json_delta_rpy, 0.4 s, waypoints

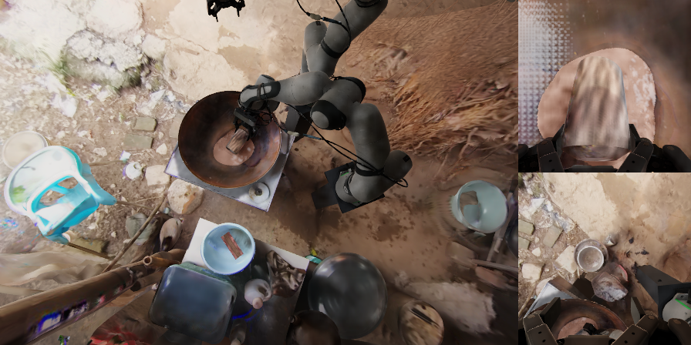R 306 -561 501, 0 0 -100, -99 11 0, 89. L 410 -189 104, 57 38 -73, 56 -83 0, 77. Camera 493 289 1413, -7 -19 -98, -93 36 0

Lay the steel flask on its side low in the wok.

{"right": {"position": {"x": -0.5, "y": -0.5, "z": 0.2}, "rotation": {"roll": 0.3, "pitch": 0.0, "yaw": -0.1}}, "left": {"position": {"x": -0.9, "y": -1.7, "z": -9.9}, "rotation": {"roll": 0.4, "pitch": -0.2, "yaw": -0.5}, "grip": 0.42}}
